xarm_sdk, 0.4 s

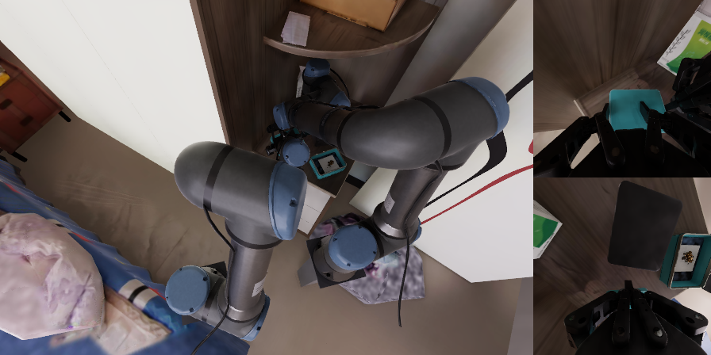R 483 -256 731, -12 4 -99, -98 -16 11, 1. L 467 -154 734, 62 -4 -78, 14 -98 17, 60. Camera -78 36 1648, 41 -10 -91, -24 -97 0
right.set_servo_cartesian([483.1, -255.8, 731.0, 173.7, 3.6, -80.9])
right.set_gripper_position(8)
left.set_servo_cartesian([467.1, -153.5, 734.4, 168.0, -37.0, 15.6])
left.set_gripper_position(583)

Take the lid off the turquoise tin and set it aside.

right.set_servo_cartesian([483.2, -252.9, 701.4, 173.5, 4.0, -80.8])
right.set_gripper_position(3)
left.set_servo_cartesian([467.2, -156.4, 707.6, 167.4, -37.0, 15.6])
left.set_gripper_position(578)
